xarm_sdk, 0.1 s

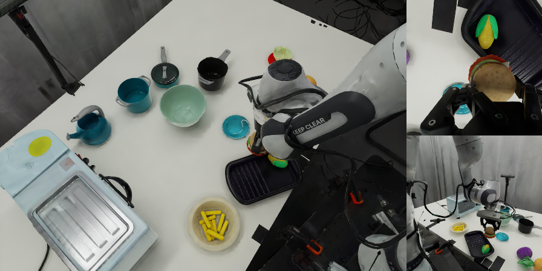R 462 6 100, -3 -2 -100, -43 90 0, 62. Camera 287 389 890, 35 -29 -89, -64 -77 0
arm.set_servo_cartesian([461.8, 6.4, 99.9, -179.8, -1.8, -154.5])
arm.set_gripper_position(603)

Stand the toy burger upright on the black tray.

arm.set_servo_cartesian([405.6, 20.3, 111.8, -180.1, -0.3, -157.5])
arm.set_gripper_position(214)
